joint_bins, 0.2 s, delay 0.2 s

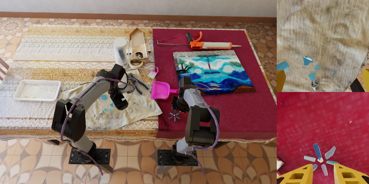R joints -5 88 51 -48 0 12, 262 -252 54, 8 0 -100, -30 -95 -2, 22. L joints -24 93 72 -61 5 34, 285 87 123, 9 -14 -99, -85 -52 0, 93. Camera -148 -16 955, 50 0 -87, 1 -100 1

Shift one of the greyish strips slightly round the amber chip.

129 131 125 133 128 128 63 128 128 128 128 128 128 254
